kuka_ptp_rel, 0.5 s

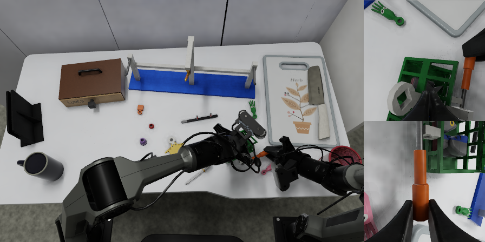R joints -28 96 -12 -81 -46 -67, 239 -247 39, 48 56 -67, 63 32 71, 14. L joints -63 119 -88 17 35 -22, 249 -147 101, 32 -41 -86, -78 -62 1, 0. Camera 3 -5 844, 40 4 -92, 0 -100 -4

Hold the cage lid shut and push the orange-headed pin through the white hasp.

R: PTP_REL {A1 -0.07, A2 -0.02, A3 0.09, A4 0.13, A5 -0.10, A6 -0.68}
R: GRIP(0.0)
L: PTP_REL {A1 -0.41, A2 1.85, A3 1.66, A4 2.06, A5 -1.43, A6 -2.71}
